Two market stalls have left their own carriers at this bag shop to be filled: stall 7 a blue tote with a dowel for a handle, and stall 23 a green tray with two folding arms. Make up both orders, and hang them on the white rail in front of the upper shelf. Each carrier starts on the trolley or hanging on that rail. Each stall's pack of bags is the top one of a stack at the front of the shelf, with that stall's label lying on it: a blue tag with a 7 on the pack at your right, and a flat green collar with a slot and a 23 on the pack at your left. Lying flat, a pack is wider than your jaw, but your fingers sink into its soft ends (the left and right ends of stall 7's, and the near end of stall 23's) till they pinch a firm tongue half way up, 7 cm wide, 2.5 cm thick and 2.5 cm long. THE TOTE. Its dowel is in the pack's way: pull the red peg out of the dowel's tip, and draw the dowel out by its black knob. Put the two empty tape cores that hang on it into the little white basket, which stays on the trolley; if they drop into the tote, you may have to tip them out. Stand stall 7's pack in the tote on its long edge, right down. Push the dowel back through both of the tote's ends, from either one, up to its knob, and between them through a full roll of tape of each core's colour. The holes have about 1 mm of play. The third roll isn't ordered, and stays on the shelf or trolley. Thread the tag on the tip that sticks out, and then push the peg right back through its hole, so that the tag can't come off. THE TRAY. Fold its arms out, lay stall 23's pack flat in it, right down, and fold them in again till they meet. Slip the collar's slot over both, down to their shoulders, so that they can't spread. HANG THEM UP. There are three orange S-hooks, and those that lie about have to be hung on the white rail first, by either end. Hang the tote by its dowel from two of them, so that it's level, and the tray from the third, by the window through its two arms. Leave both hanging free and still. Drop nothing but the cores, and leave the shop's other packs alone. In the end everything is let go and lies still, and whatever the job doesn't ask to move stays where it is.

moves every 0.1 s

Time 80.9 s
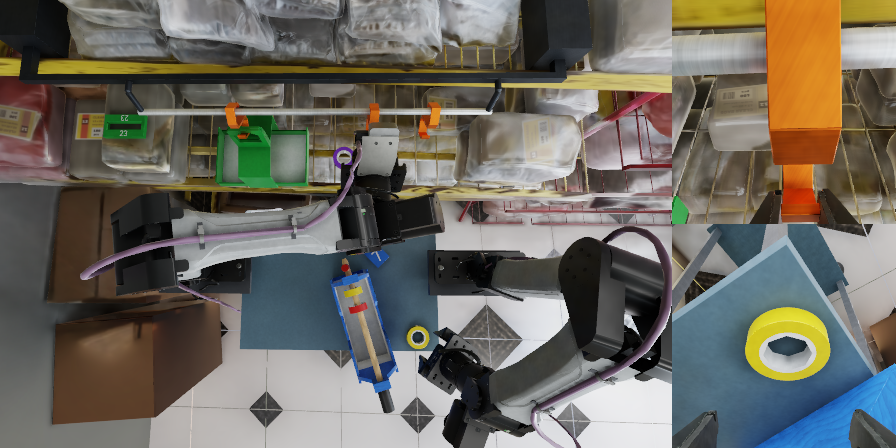C583 R547693203479597516443501418054 L512640304502533594600501498014

L495501501
L497500501
hold
hold
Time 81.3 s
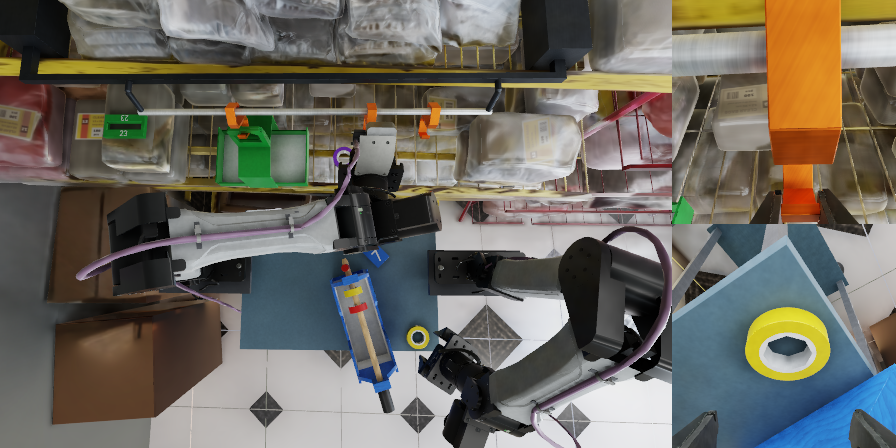C583 R547693203479597516443501418054 L511641304501533594600502498014

hold
L500500500500500499521
L500500500500500499521
L500500500500500499518
hold
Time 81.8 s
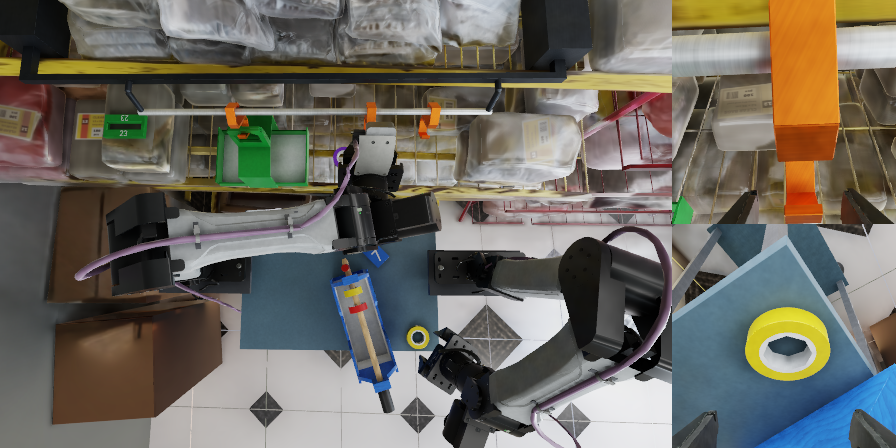C583 R547693203479597516443501418054 L511641304502533594600501498033

hold
hold
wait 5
R497509500500500500517 L497501490500499501500
R494519500499500500517 L493502481
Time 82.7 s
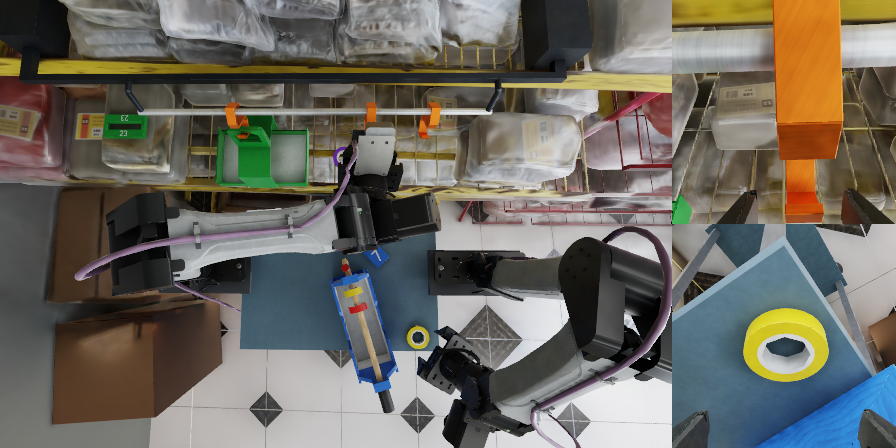C583 R547693203479597515443500418066 L511641304501534594600501499033

R493527502500500500509 L496500471
R492531503 L500497464
R492526500 L503494468
R492522498 L502499475503499501500
